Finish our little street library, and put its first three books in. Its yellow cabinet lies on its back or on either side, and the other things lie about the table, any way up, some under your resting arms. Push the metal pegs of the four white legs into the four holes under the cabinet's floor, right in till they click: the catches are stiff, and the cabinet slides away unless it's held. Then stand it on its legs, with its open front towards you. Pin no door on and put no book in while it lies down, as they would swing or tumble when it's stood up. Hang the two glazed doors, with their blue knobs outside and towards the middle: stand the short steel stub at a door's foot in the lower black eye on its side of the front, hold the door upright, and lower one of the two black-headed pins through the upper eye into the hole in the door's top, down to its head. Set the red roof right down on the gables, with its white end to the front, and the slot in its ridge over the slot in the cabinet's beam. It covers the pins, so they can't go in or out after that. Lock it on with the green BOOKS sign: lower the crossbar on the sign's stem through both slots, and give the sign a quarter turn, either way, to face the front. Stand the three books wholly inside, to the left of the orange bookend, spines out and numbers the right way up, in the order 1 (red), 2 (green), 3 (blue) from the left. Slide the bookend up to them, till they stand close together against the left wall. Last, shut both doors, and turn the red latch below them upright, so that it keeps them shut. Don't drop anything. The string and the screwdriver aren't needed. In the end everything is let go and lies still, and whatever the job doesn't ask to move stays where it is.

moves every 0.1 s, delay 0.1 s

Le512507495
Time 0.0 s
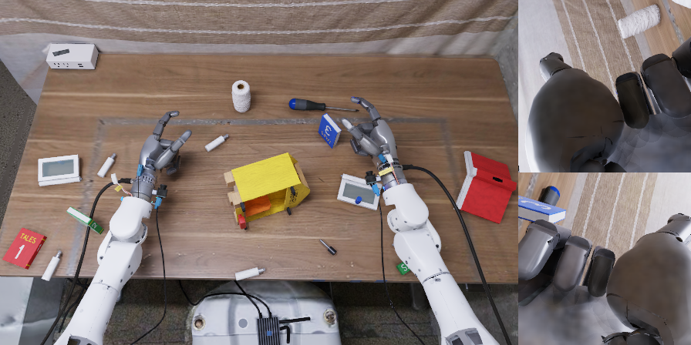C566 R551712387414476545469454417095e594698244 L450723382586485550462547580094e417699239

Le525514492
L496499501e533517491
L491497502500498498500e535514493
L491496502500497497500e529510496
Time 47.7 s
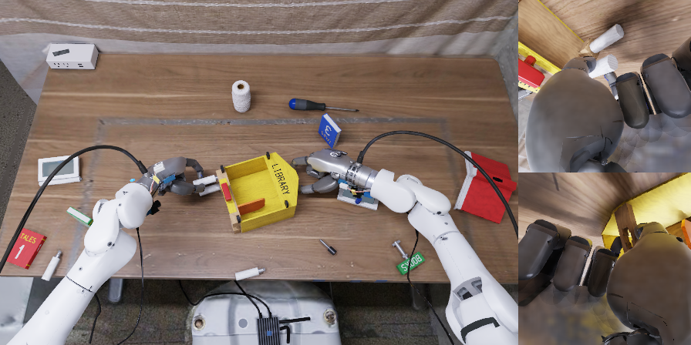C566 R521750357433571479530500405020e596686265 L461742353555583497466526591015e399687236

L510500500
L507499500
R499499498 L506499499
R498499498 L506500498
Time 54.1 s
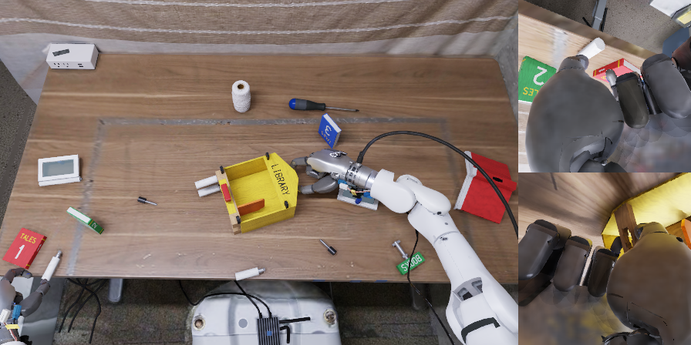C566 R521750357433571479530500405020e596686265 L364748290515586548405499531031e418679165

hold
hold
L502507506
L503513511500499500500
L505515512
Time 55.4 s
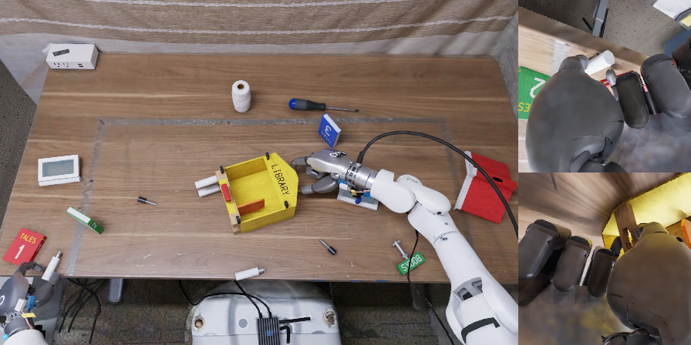C566 R521750357433571479530500405020e596686265 L365756296514586548404499530031e418685171

L501504503
L501502501
hold
hold
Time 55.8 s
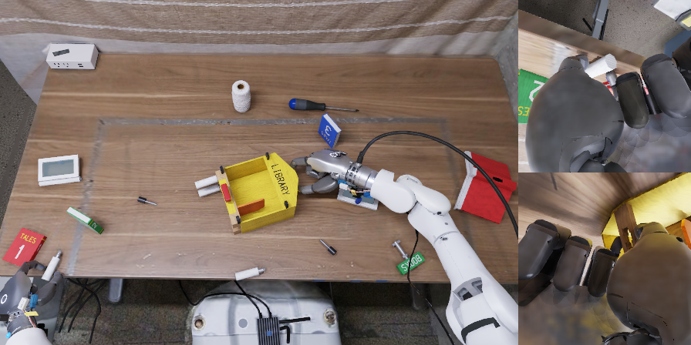C566 R521750357433571479530500405020e596686265 L366757297514586548405499530031e418685172

hold
L500500500500500500467
L500500500500500500467
L500500500500500500487
L500500500500500500487
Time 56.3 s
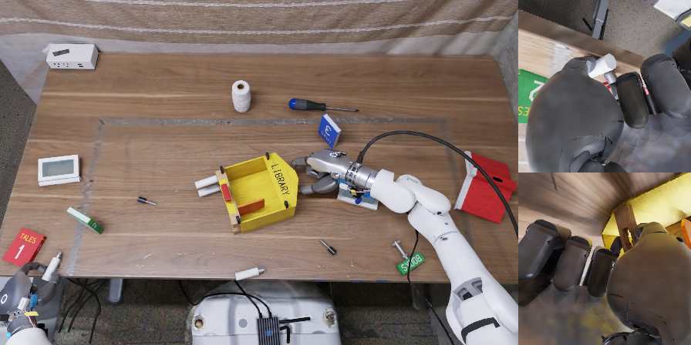C566 R521750357433571479530500405020e596686265 L366757297514586548405499530016e417685171

L500500500500500500487
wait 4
L506489501500502500490
L513479503500503500490
L523479506500506500490
L531485507500509500490
L526493504500508500490
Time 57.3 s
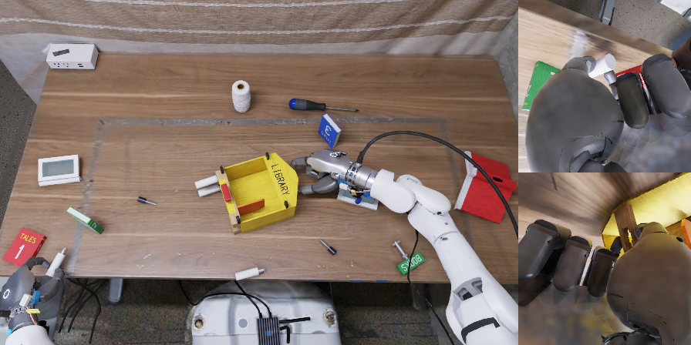C566 R521750357433571479530500405020e596686265 L373750299518586547407499537016e417683169

L528498504500508500490
L532501505500509500490
L539501507500510499490
L526501504500507500490
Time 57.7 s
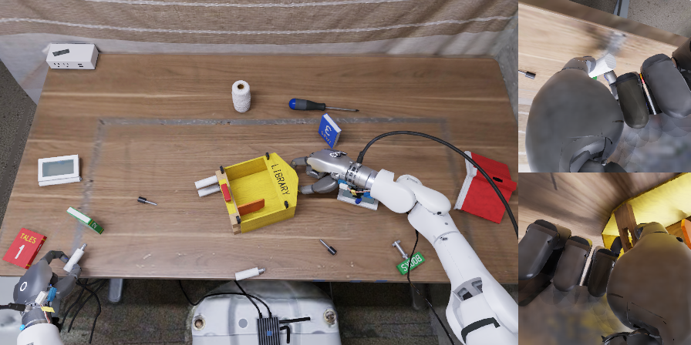C566 R521750357433571479530500405020e596686265 L385750302524586545412499548016e415681168

L526501504500507500490
L531501506500509500490
L539500508500511499490
L527501505499507500490
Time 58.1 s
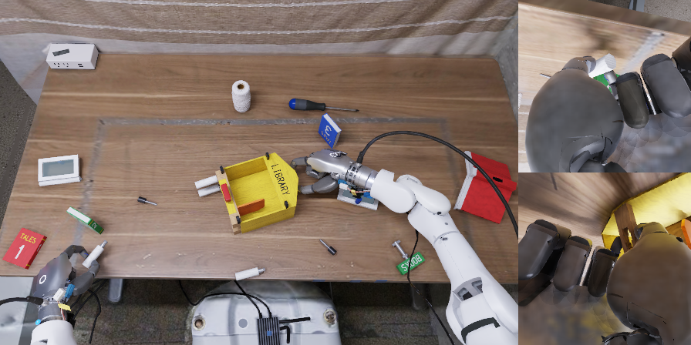C566 R521750357433571479530500405020e596686265 L397750305529586542418499558016e414680169

L527501504499507500490e501503502
L532501506500509500490e500503503
L539499509501510499490
L526500506500507499490
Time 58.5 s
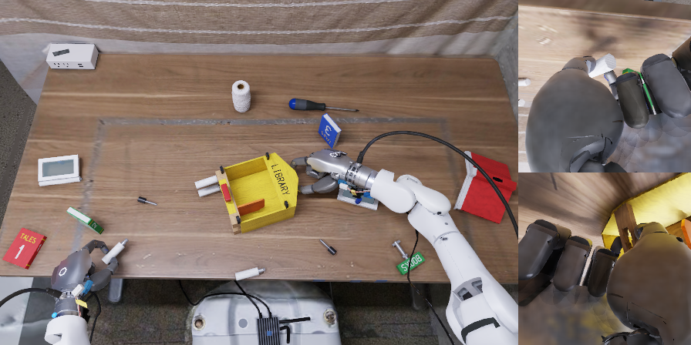C566 R521750357433571479530500405020e596686265 L408751307533586538425499566016e413681170

L527499506500507499490
L531500507500509500490
L540500508500511499490
L527500506500507499490
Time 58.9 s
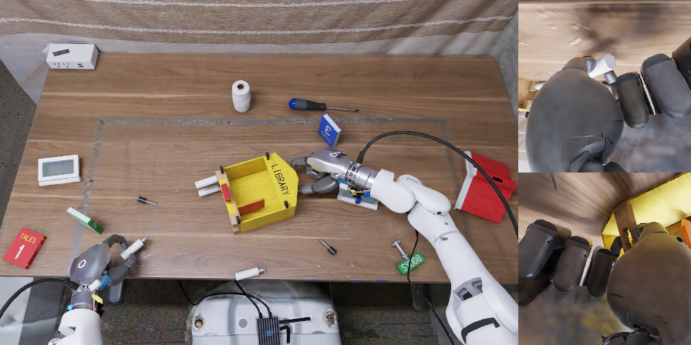C566 R521750357433571479530500405020e596686265 L420751310537586534433500575016e411682173

L527499506500507500490
L532500507500509500490
L539499508501511499490
L526499506501507500490
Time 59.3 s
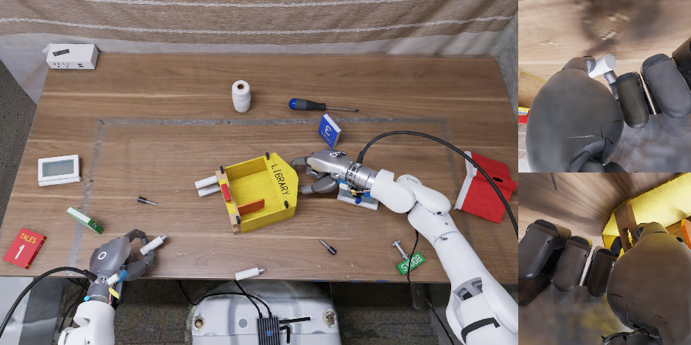C566 R521750357433571479530500405020e596686265 L432751313541586530442499582016e409683177

L525501506500507500490
L532501507499509500490
L538500508500511500490
L526499506500507500490e502508510
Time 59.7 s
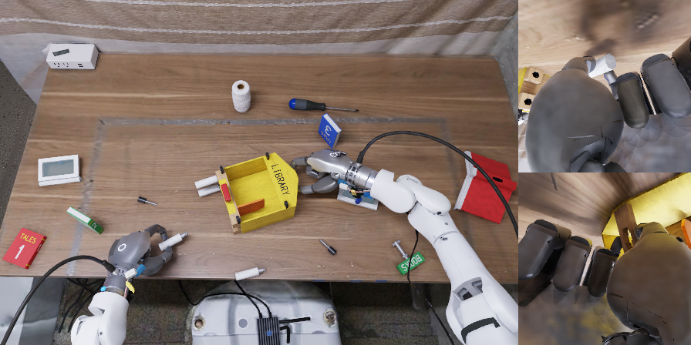C566 R521750357433571479530500405020e596686265 L443751315544586525452499588016e408685182

L526501506500507500490e504510511
L529502507500507499490
L531502507500507499490
L522502506500506500490
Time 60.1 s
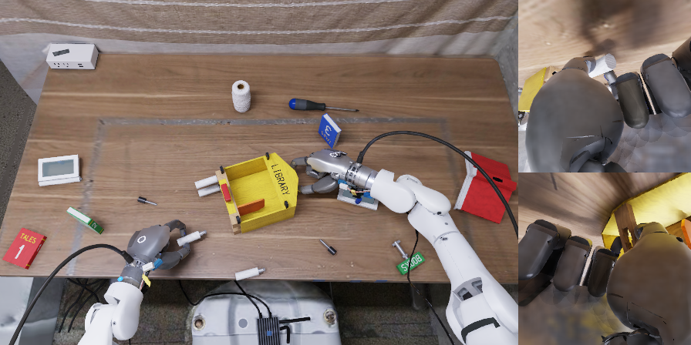C566 R521750357433571479530500405020e596686265 L453752318546586520461500592016e408689187

L518502505500504500490
L515503504500503500490
L514503503500503499490
L511503502
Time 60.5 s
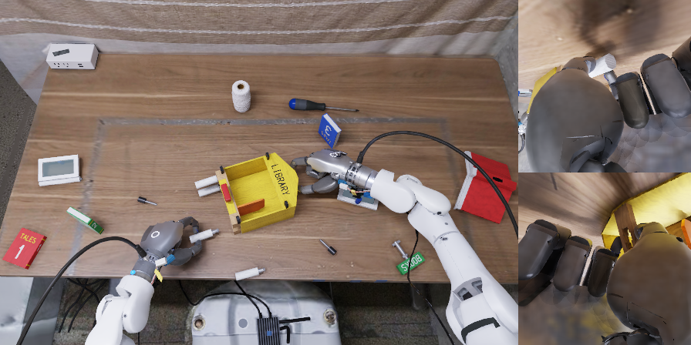C566 R521750357433571479530500405020e596686265 L460753319548586518465500594016e408691190

L508503502500502500490
L508502502
L507503503
L506504502
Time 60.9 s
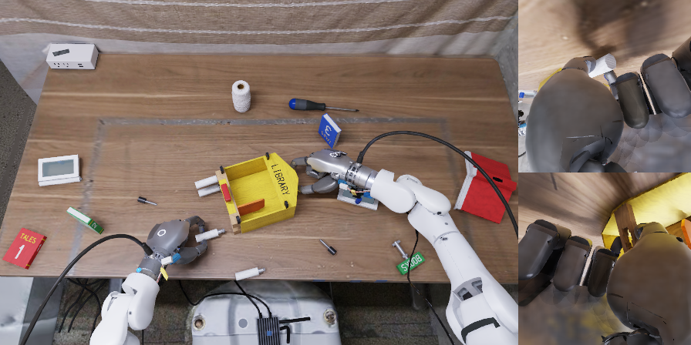C566 R521750357433571479530500405020e596686265 L462754320548586517467499595016e409692192

L505504502500501500490
L503502501
hold
hold
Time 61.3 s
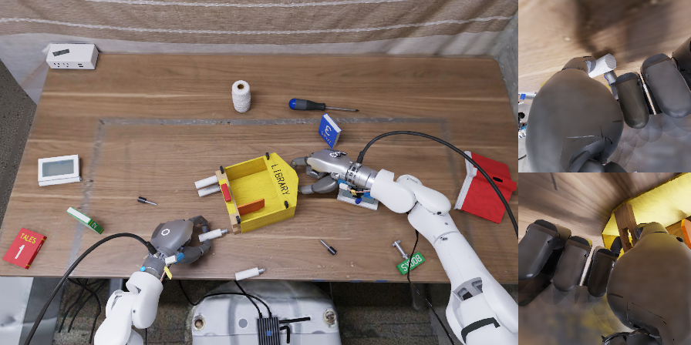C566 R521750357433571479530500405020e596686265 L464755320548586517468499595016e409693193

hold
L505501501
L510501502500499499490
L511501502
L510500503
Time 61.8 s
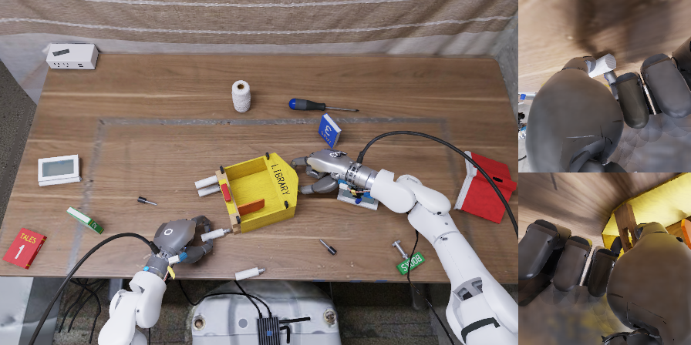C566 R521750357433571479530500405020e596686265 L466756321548586517468499595016e410694194

L510499503
L510499503
L511499503
L510500503
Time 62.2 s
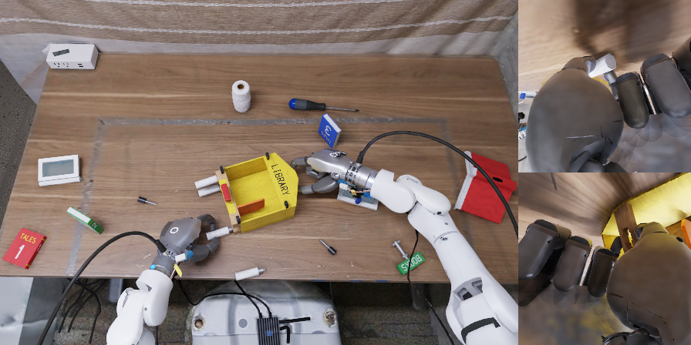C566 R521750357433571479530500405020e596686265 L469756322548586517467499595016e412695195

L510499502
L507499501
L507500501
L508499502
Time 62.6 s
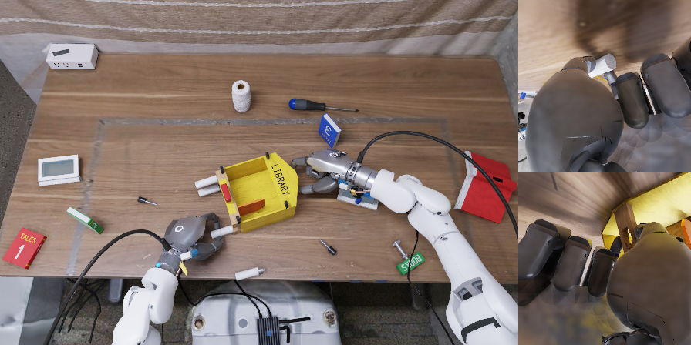C566 R521750357433571479530501405020e596686265 L471756323548586517467499594016e413697196

L509499501
R498500499 L508499500
R497500498 L507499499
R497500498 L506499499
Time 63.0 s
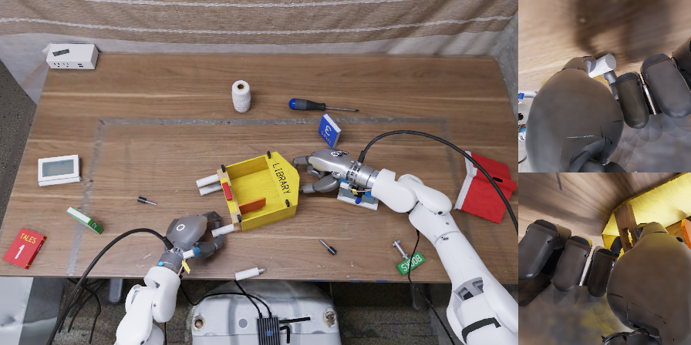C566 R522749358433571480529501404020e596686265 L472756324547586518467499594015e414697197

R497500498 L506499499
R497500498 L506499499
R497501497 L506499498
R497501497 L506499498
R497501497 L506499498
R497501497 L503499497500501499522
R497501497 L500499496500501499522
R497501497 L498499496500501499515
R499500500 L493500498
L491489495
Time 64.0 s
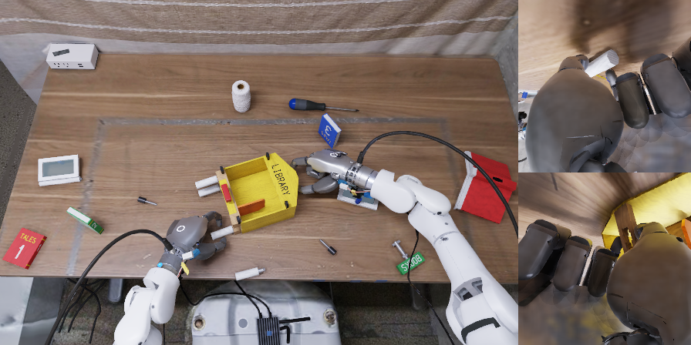C566 R521750357433571479530501405020e596686265 L472756323548586517468499595031e413696195

L489479491
L493476484
L498480477500501500500
L507487468499503500500
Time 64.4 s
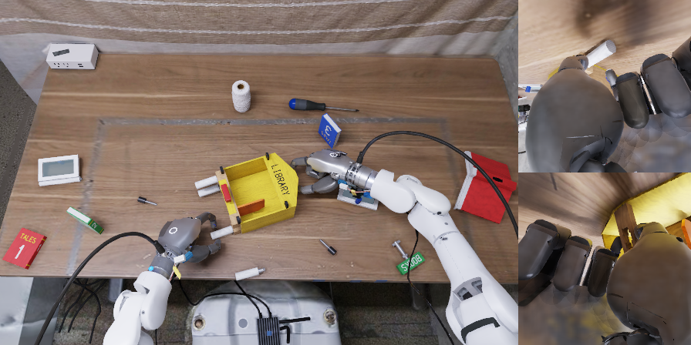C566 R521750357433571479530501405020e596686265 L470748317549586517468499595031e410692190

L511491465499503501500
L512495469499503500500
L514498471
L513500473500502500500
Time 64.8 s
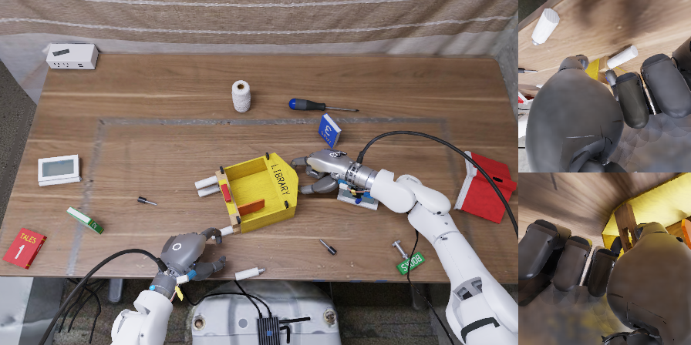C566 R521750357433571479530500405020e596686265 L474745306548586515472499596031e409687183

L514501475
L511502481499502500500
L509502485
L507502489
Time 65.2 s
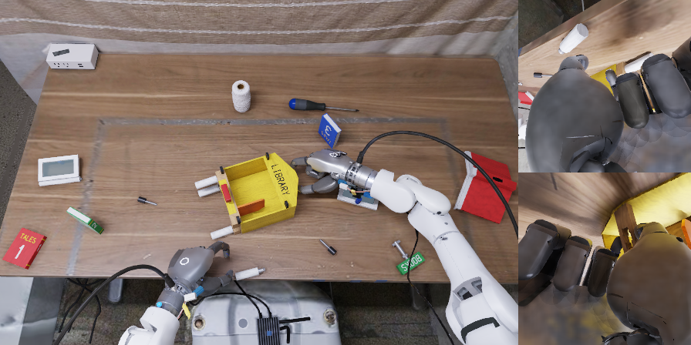C566 R521750357433571479530500405020e596686265 L479745299548586514474499597031e410685178

L507503490
L506502492499501499500
L506502493
L503501495
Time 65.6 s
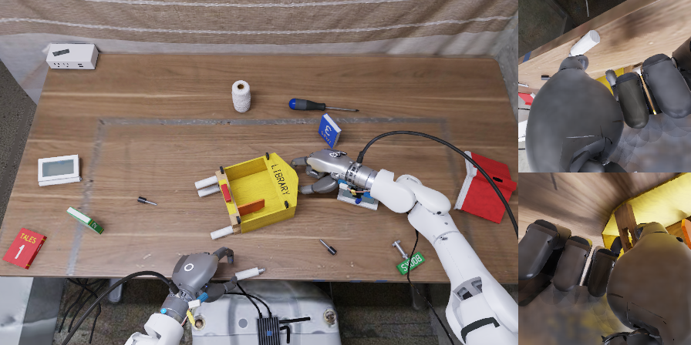C566 R521750357433571479530500405020e596686265 L481746296549586513475499597031e410684177

L503503496
L504505497
L504505497
L502502499
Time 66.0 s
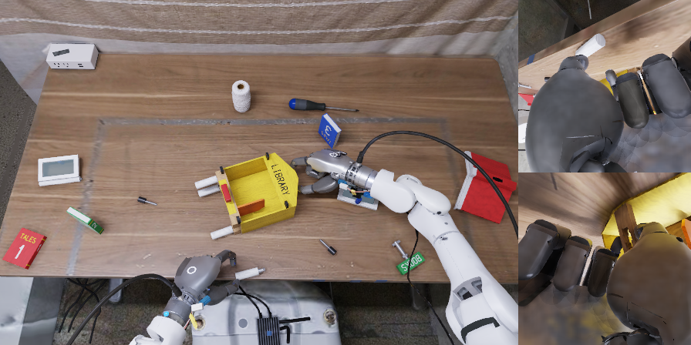C566 R521750357433571479530500405020e596686265 L483748295549586513476500597031e410684177

hold
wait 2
L504508502
L507514502
L509516501
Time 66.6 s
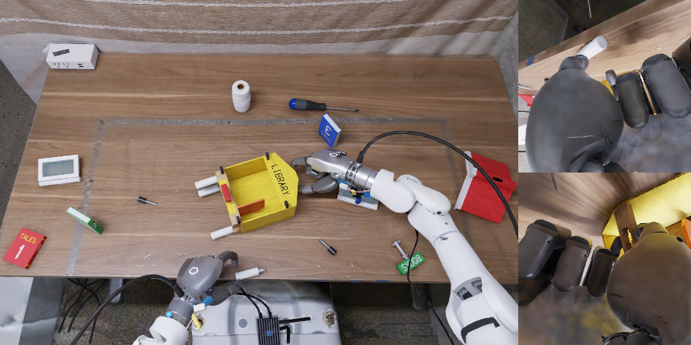C566 R521750357433571479530500405020e596686265 L484750295549586513475499597031e412686177

L506510501
L506508501
L505507501
L505507500
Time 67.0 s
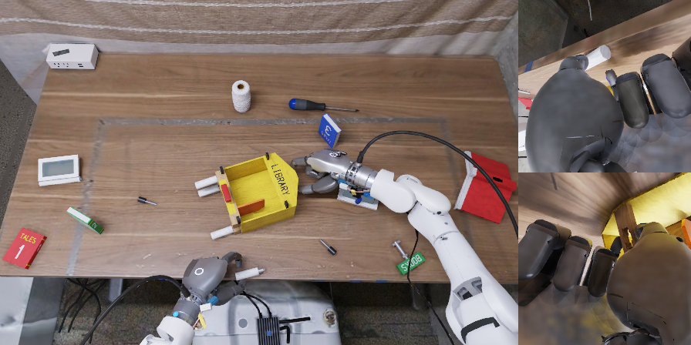C566 R521750357433571479530500405020e596686265 L486754296549586513475500597031e413688178

L505507500
L504505501
L504505501
L504505501
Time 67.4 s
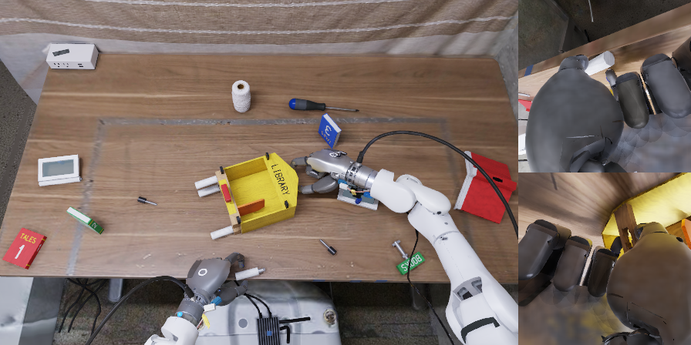C566 R521750357433571479530500405020e596686265 L487756296549586513475500597031e415689179

L503504500
L501502500
hold
hold
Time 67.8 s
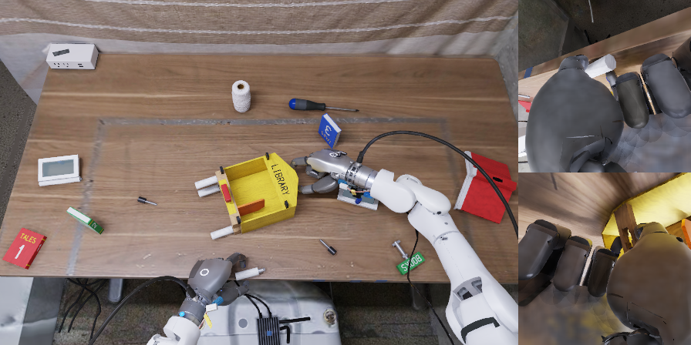C566 R521750357433571479530501405020e596686265 L488757296549586513475500597031e415690180

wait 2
L500499500500499500467
L500499500500499500467
L501500500500500500488
L501500499500500500488
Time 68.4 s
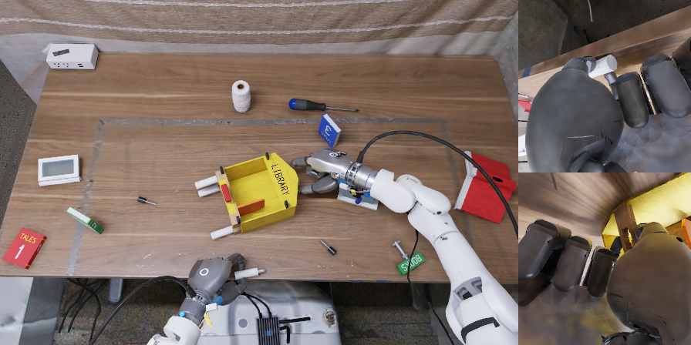C566 R521750357433571479530500405020e596686265 L488757296549586513475499597015e415690179

L500500499500500500488
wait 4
L496488504501499501490
L491475508503499501490
L482470517506498501490
L474474523507498502490
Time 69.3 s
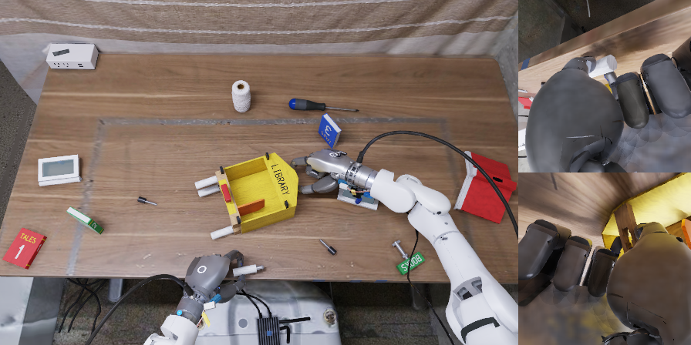C566 R521750357433571479530500405020e596686265 L485750299548586517473496596015e414689179

L471481526507497503490
L472484527508497503490
L473487525508497502490
L482492517505499501490
